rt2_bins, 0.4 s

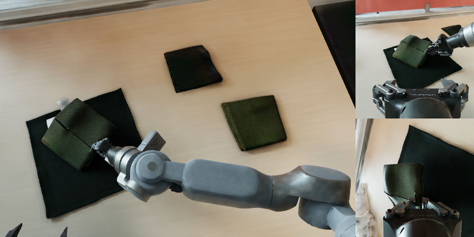R 505 230 59, 55 49 -68, -50 -45 -74, 15. L 295 343 166, 77 -21 -60, -26 -97 1, 102. Camera 109 75 1003, 42 -8 -90, -19 -98 0

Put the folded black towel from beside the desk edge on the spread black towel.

0 111 113 105 115 143 126 255 128 128 128 128 128 128 0
